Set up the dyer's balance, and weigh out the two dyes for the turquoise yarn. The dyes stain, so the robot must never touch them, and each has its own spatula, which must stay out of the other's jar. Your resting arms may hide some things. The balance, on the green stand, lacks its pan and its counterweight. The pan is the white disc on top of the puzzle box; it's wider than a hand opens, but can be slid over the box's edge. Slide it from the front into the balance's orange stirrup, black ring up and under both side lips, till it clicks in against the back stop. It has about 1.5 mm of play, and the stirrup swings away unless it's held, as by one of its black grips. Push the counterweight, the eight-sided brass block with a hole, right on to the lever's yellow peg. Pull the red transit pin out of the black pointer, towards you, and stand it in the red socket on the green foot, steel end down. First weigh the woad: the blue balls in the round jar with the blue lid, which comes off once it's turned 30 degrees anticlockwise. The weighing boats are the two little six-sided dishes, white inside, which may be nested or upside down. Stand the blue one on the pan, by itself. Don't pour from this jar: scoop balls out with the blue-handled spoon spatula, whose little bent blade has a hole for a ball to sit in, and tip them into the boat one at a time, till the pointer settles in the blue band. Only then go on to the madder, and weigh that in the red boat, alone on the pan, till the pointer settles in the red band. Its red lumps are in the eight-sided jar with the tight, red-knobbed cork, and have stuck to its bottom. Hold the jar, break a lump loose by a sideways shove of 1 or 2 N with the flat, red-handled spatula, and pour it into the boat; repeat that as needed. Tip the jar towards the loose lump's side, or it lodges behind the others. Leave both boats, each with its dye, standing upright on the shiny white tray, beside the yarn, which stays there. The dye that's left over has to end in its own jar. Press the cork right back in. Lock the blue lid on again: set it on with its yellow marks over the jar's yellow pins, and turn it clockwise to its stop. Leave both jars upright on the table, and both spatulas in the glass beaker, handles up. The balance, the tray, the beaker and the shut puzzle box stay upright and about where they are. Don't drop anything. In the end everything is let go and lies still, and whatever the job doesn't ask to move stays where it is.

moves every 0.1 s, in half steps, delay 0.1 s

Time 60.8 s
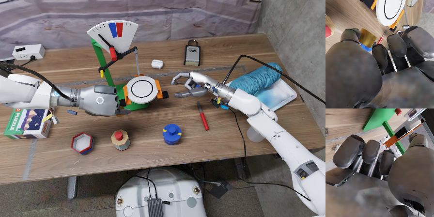C560 R513660364412543480523502403046e599627267 L460646333522589541595470513029e380587249

L447424559496488471490
L449422559498488471490
L463440545499490480490
L475458533500494488490
L492474515501498492490
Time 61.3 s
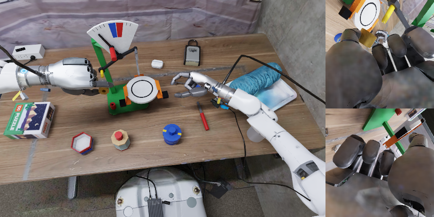C560 R513660364412543480523502403046e599627267 L449631345537584540585452522029e381586252

L499484508
L501490504
L502492502
L502492502
L502492502
L502492502
L502492502
L502492500
L502492500
L502492500
L502492502
L502494502
L502494502
L502494502
L502494502
L502496502
L502496502
L500496500
L500496500
L500496500
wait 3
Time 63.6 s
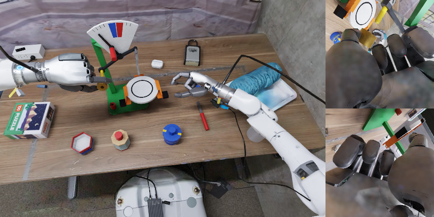C560 R513660364412543480523502403046e599627267 L449628346539582541583449523029e381586253

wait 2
L499500508
L498500512
L498500512
L499502510
L498504512498498502490
L499504510
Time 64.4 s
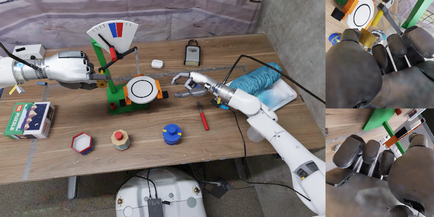C560 R513660364412543480523502403046e599627267 L448628348539582541583449523029e382586255

L499502508
L499502506
L499502508
L499502508
L499502508
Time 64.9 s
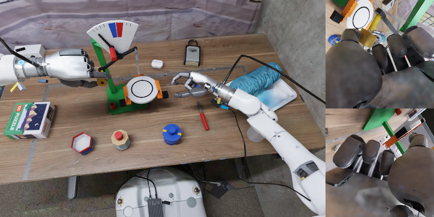C560 R513660364412543480523502403046e599627267 L448628350538583541583450524029e383586257

L499504508
L499504508
L499504508
L498502512
L496502514
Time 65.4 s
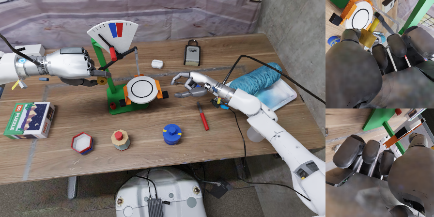C560 R513660364412543480523502403046e599627267 L447629352538583541583450524029e384586259

L496500516
L496500516
L498500516
L500500500
L500500500
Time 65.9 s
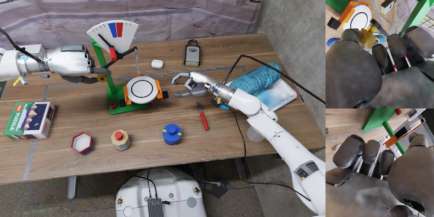C560 R513660364412543480523502403046e599627267 L447630355538583541583450524029e386586262

hold
hold
hold
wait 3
L500500500500500500514
hold
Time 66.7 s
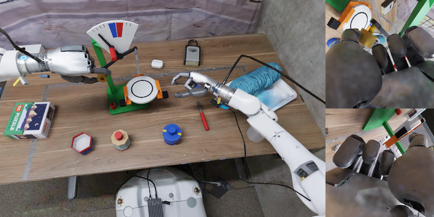C560 R513660364412543480523502403046e599627267 L447630355538583541583450524029e386586262

hold
L500502500500500500491
L500502500500500500489
L500502500500500500495
hold
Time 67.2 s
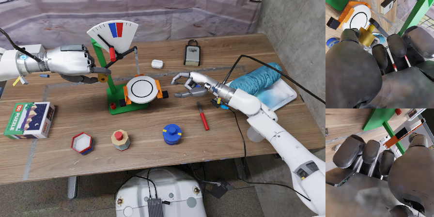C560 R513660364412543480523502403046e599627267 L447629355538583541583450524031e386586262

hold
hold
L500502498500500500505
L500502498500500500505
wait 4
L500502500498500502505
L500502500498500502505
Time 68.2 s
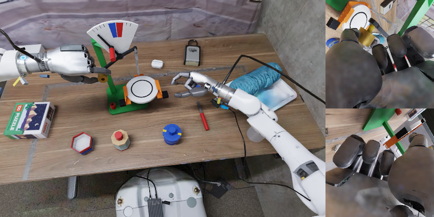C560 R513660364412543480523502403046e599627267 L447629355538583541583450523032e386586262

hold
hold
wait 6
L500500500500500500495
L500500500500500500495
L500500500500500500495
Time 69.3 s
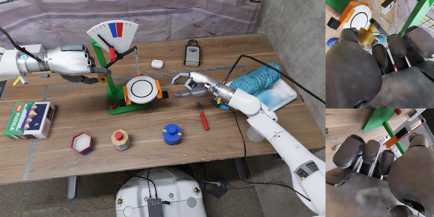C560 R513659364412543480523502403046e599627267 L447629355538583541583450524034e386586262

L500500500500500500495
L500500500500500500495
L500500500500500500495
L500500500500500500495
L500500500500500500495
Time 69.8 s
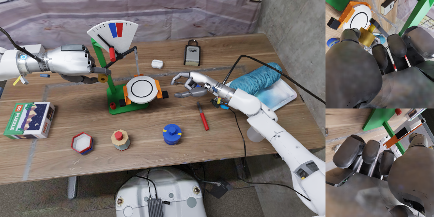C560 R513659364412543480523502403046e599627267 L447629355538583541583450524031e386586263

L500500500500500500509
hold
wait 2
L500500502
hold
L497500506
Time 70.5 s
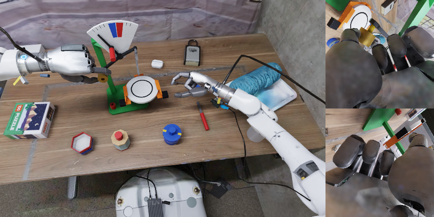C560 R513659364412543480523502403046e599627267 L447629356538583541583450524031e386586263

L497500508
L496502512
L496502512
L496502512
L496502512
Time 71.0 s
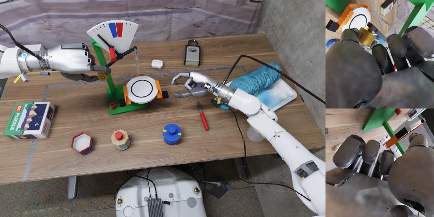C560 R513659364412543480523502403046e599627267 L446630358538583541583450524031e387585265

L496502512
L498502512
L499502510
L500500500
L500500500
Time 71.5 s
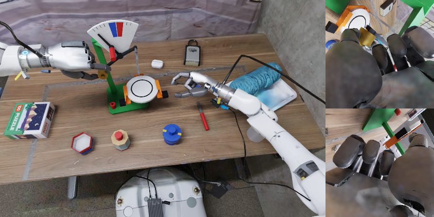C560 R513659364412543480523502403046e599627267 L446630360538583540583450524031e389585267

hold
hold
hold
L500500500500500500514
hold
L500500500500500500495
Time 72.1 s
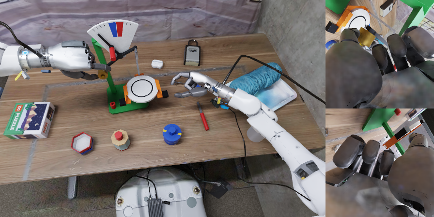C560 R513659364412543480523502403046e599627267 L446630360538583541584451524035e389585267

L500500500500500498490
L500500500500500498495
hold
hold
hold
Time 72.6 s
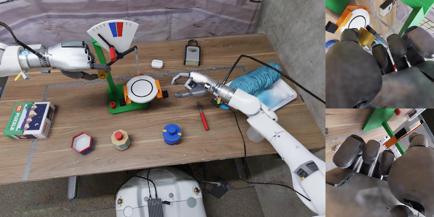C560 R513659364412543480523502403046e599627267 L446630360538583541583450524031e389585267

L500500500500500500510
L500500500500500500510
L500500500500500500505
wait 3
L500498500500500500510
L498496498500500500510
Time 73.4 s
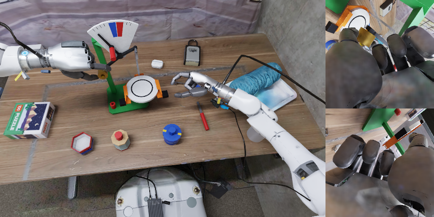C560 R513659364412543480523502403046e599627267 L446630360538583541583450524039e389585267

L491480491500500500507
L484464484
L479444479
L479432475504498501500
L499420480516490500500e459476434
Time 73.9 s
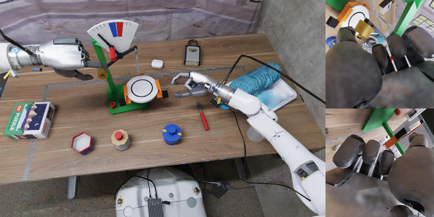C560 R513659364412543480523502403046e599627267 L443623356539583540583450524047e386582262

L516416484526482500500e453482406
L527438482530480500500
L531454478530480500500
L538474477530480500493
L540484475530480500493
